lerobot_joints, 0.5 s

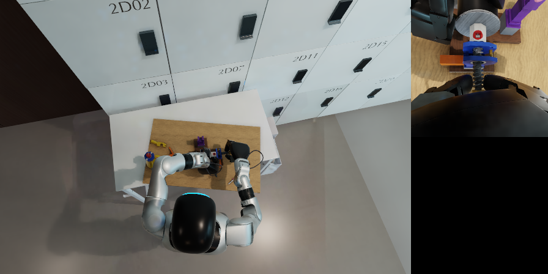R joints -19 -23 19 1 -46 24 18, 349 -108 70, 9 51 -85, 96 17 21, 13, tips -26 74 134, -25 93 125, -55 42 57. L joints -91 14 -113 21 97 -31 27, 330 -7 67, 82 17 -55, -53 -12 -84, 56, tips 31 48 129, 35 116 129, 56 43 50. Camera -14 -21 1181, 36 2 -93, 8 -100 1
{"right_j1.pos": -19.3, "right_j2.pos": -22.8, "right_j3.pos": 19.4, "right_j4.pos": 1.4, "right_j5.pos": -45.8, "right_j6.pos": 24.2, "right_j7.pos": 18.0, "right_grip.pos": 14, "right_thumb_x.pos": -26.0, "right_thumb_y.pos": 74.4, "right_thumb_z.pos": 133.6, "right_index_x.pos": -24.8, "right_index_y.pos": 93.3, "right_index_z.pos": 124.9, "right_middle_x.pos": -55.4, "right_middle_y.pos": 41.8, "right_middle_z.pos": 56.7, "left_j1.pos": -91.4, "left_j2.pos": 14.2, "left_j3.pos": -113.4, "left_j4.pos": 20.6, "left_j5.pos": 97.0, "left_j6.pos": -31.3, "left_j7.pos": 26.7, "left_grip.pos": 59, "left_thumb_x.pos": 31.0, "left_thumb_y.pos": 48.4, "left_thumb_z.pos": 129.3, "left_index_x.pos": 34.9, "left_index_y.pos": 115.6, "left_index_z.pos": 128.6, "left_middle_x.pos": 56.3, "left_middle_y.pos": 42.6, "left_middle_z.pos": 50.0}

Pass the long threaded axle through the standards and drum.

{"right_j1.pos": -19.2, "right_j2.pos": -22.0, "right_j3.pos": 20.3, "right_j4.pos": 0.8, "right_j5.pos": -46.1, "right_j6.pos": 23.9, "right_j7.pos": 17.8, "right_grip.pos": 0, "right_thumb_x.pos": -26.0, "right_thumb_y.pos": 74.5, "right_thumb_z.pos": 133.6, "right_index_x.pos": -24.9, "right_index_y.pos": 93.5, "right_index_z.pos": 125.0, "right_middle_x.pos": -55.4, "right_middle_y.pos": 41.8, "right_middle_z.pos": 56.7, "left_j1.pos": -91.7, "left_j2.pos": 13.8, "left_j3.pos": -112.8, "left_j4.pos": 20.4, "left_j5.pos": 96.9, "left_j6.pos": -31.2, "left_j7.pos": 26.9, "left_grip.pos": 13, "left_thumb_x.pos": 30.9, "left_thumb_y.pos": 48.7, "left_thumb_z.pos": 129.2, "left_index_x.pos": 35.0, "left_index_y.pos": 115.9, "left_index_z.pos": 128.6, "left_middle_x.pos": 56.3, "left_middle_y.pos": 42.6, "left_middle_z.pos": 50.0}
